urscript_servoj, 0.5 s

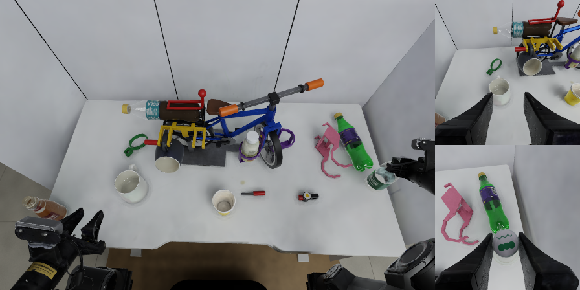R joints -47 85 -54 49 36 -74, 318 -517 203, 69 -11 -71, -14 -99 2, 31. L joints -8 9 -34 1 58 -1, 127 292 292, 86 -11 -49, -12 -99 1, 40. Camera 1 -6 850, 49 2 -87, 3 -100 -1
servoj([-0.8232, 1.4830, -0.9402, 0.8508, 0.6273, -1.2949]) # right
rq_move(175) # right
servoj([-0.1357, 0.1605, -0.6010, 0.0088, 1.0044, -0.0140]) # left
rq_move(153) # left

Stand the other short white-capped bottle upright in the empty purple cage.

servoj([-0.6510, 1.3620, -1.1104, 0.4526, 0.7794, -0.9482]) # right
rq_move(213) # right
rq_move(154) # left
